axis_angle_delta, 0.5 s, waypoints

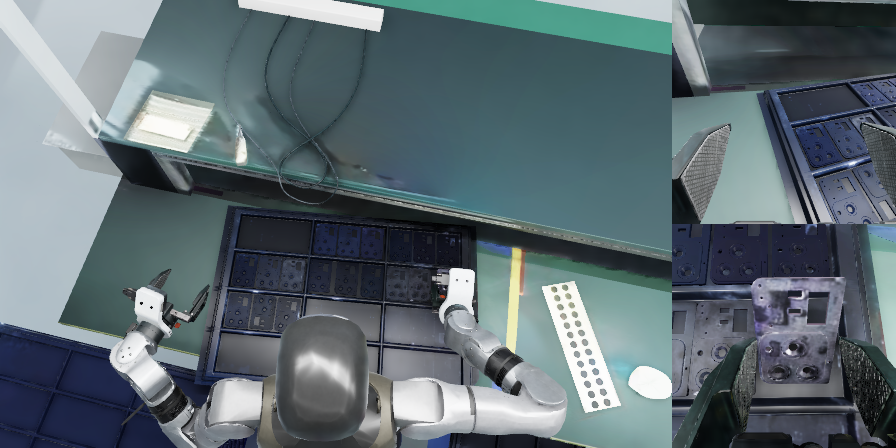R 247 -255 47, 69 -6 -72, -10 -99 -1, 50. L 230 277 160, 88 -38 -27, -38 -92 6, 82. Camera -26 -8 1079, 38 0 -93, 0 -100 1

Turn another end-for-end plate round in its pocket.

right position: -0.1 -0.2 -2.2; rotation: -0.85 0.11 0.52 1.1; gripper: 4.7
left position: 0.0 0.0 0.0; rotation: -0.16 -0.46 -0.87 0.1
